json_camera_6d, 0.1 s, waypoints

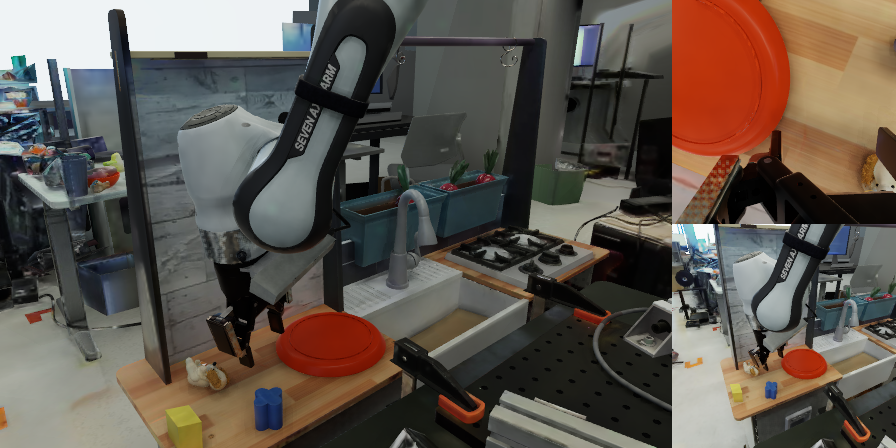R -107 178 706, 10 87 48, -49 47 -73, 71. Camera 454, 0 -95 -32
{"arm": {"position": [-0.107, 0.178, 0.706], "rotation": [0.863, 0.161, -0.478, -0.493, 0.466, -0.734], "gripper": 0.071}}

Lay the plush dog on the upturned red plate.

{"arm": {"position": [-0.137, 0.157, 0.693], "rotation": [0.856, 0.222, -0.468, -0.517, 0.389, -0.762], "gripper": 0.071}}
